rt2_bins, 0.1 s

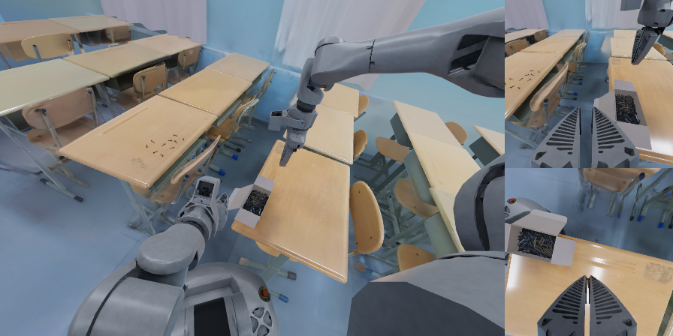R 496 -322 122, -1 -1 -100, 92 -40 0, 5. L 384 -56 120, 73 -34 -60, -43 -90 0, 23. Base. Head -18 48. Camera 53 8 613, 63 -29 -72, -26 -95 17

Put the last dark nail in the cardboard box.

0 120 141 133 129 126 130 255 128 128 128 128 128 128 205 128 128 128 128 128
